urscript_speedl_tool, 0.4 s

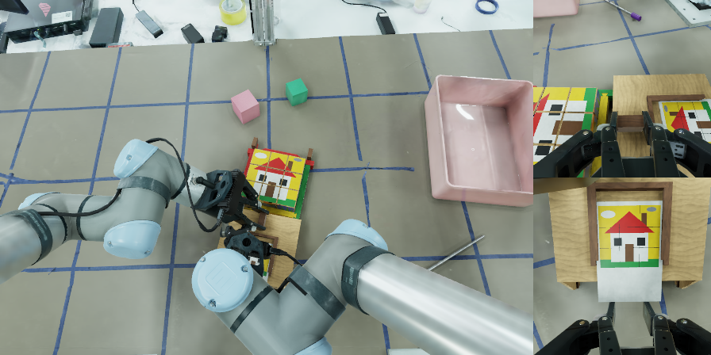R -75 732 51, -1 100 -1, 98 0 -20, 39. L -42 715 218, 69 71 -14, -21 1 -98, 33. Camera 801, -4 91 41, 100 4 0

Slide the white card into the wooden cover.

speedl(in_tool([0.009, 0.000, 0.000, 0.00, 0.00, 0.00]), a=5) # right
rq_move(139) # right
speedl(in_tool([0.000, 0.000, 0.000, 0.00, 0.00, 0.00]), a=5) # left
rq_move(255) # left
